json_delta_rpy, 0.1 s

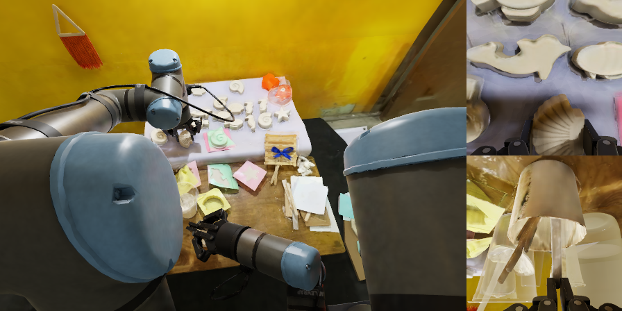R 294 122 110, 43 73 -53, -86 50 0, 8. L 626 149 60, 0 0 -100, 0 -100 0, 47. Camera 128 33 732, 52 -6 -85, -11 -99 0

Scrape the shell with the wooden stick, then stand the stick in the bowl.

{"right": {"position": {"x": 0.0, "y": -0.3, "z": -0.7}, "grip": 0.30}, "left": {"position": {"x": 0.1, "y": 0.4, "z": 0.1}, "rotation": {"roll": 0.0, "pitch": -0.1, "yaw": 0.0}, "grip": 0.70}}
